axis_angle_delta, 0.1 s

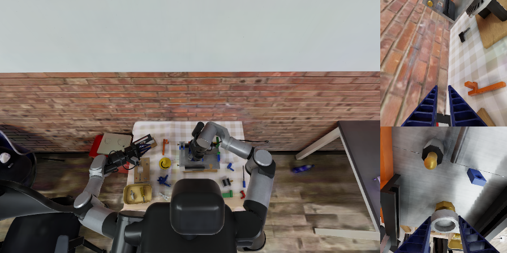R 376 -12 188, -7 22 -97, -95 -30 -1, 40. L 447 242 179, 44 -88 -18, -53 -9 -84, 18. Camera 25 -4 1296, 45 0 -89, -1 -100 0

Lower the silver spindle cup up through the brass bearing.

right position: 0.0 -0.1 -0.4; rotation: -0.98 -0.02 -0.22 0.1; gripper: 2.6
left position: 0.0 0.0 0.0; gripper: 1.7
